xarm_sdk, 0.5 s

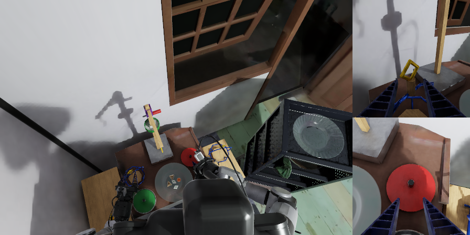R 400 -58 75, 60 41 -69, 57 -82 1, 41. L 322 320 157, 99 -16 0, -16 -99 -1, 45. Camera 48 59 1342, 46 -1 -89, -4 -100 -1
right.set_servo_cartesian([399.8, -58.0, 74.7, 179.1, -46.2, 35.7])
right.set_gripper_position(339)
left.set_servo_cartesian([322.3, 319.6, 156.6, -105.7, -89.6, -83.6])
left.set_gripper_position(370)

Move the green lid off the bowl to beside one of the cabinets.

right.set_servo_cartesian([399.8, -57.9, 74.6, 179.2, -46.2, 35.8])
right.set_gripper_position(342)
left.set_servo_cartesian([249.9, 323.5, 152.9, -172.0, -85.0, -17.3])
left.set_gripper_position(373)
